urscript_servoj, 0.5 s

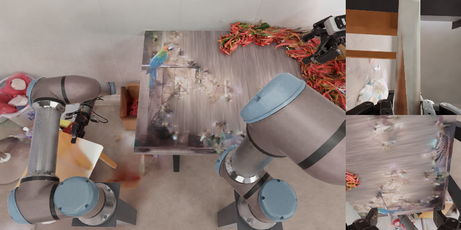R joints 44 -92 88 -65 -64 -131, 448 -407 361, 10 55 -83, -98 17 0, 87. L joints 99 0 57 -58 -75 -89, 347 565 -268, -99 12 -2, -2 0 100, 34. Camera -109 -3 984, 45 2 -89, 2 -100 -1
servoj([0.7618, -1.5974, 1.5385, -1.1297, -1.1101, -2.2816]) # right
rq_move(0) # right
servoj([1.7204, 0.0070, 0.9945, -1.0209, -1.3040, -1.5575]) # left
rq_move(155) # left

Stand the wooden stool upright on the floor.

servoj([1.7147, 0.0431, 0.9380, -0.9792, -1.3114, -1.5617]) # left
rq_move(254) # left
